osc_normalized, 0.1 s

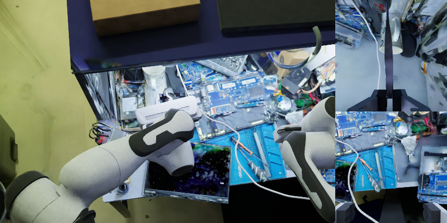R 327 -395 298, -2 2 -100, -3 -100 -2, 78. L 514 26 269, 95 15 -28, -17 98 -6, 6. Camera 10 44 1548, 33 -2 -94, -7 -100 0

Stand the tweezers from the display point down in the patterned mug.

[0.000, 0.000, 0.000, 0.000, 0.000, 0.000, -1.00, 0.045, 0.008, -0.003, 0.010, -0.018, -0.005, 1.00]
